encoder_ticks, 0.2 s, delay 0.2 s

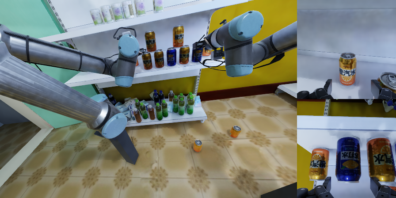R joints 134 -76 117 -199 -112 9, 461 -5 828, 88 32 -34, -34 94 0, 74. L joints -116 -65 -149 2 142 -206, 338 403 841, 82 47 -32, 50 -87 0, 74. Camera -261 41 997, 70 37 -61, 34 -92 -17
3567,1179,3382,-218,774,2146,74,724,1307,358,2068,3666,-294,74

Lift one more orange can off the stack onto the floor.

3618,1201,3326,-175,714,2172,74,671,1291,371,2042,3697,-330,73
